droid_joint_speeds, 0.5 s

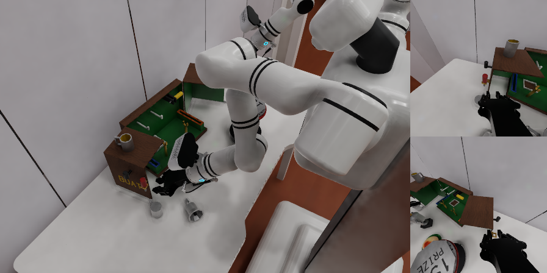R joints 89 65 -51 103 -57 -39 9, 413 -233 161, 53 30 -79, 50 -87 0, 25. L joints -99 -114 44 -105 -35 68 -18, 370 243 83, 69 26 -67, 35 -94 0, 25. Camera 6 583 849, 34 -56 -76, -85 -53 0

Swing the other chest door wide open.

[0.00, 0.00, 0.00, 0.00, 0.00, 0.00, 0.00, 0.61, 0.05, 0.04, 0.02, 0.01, 0.07, 0.01, 0.02, 0.61]
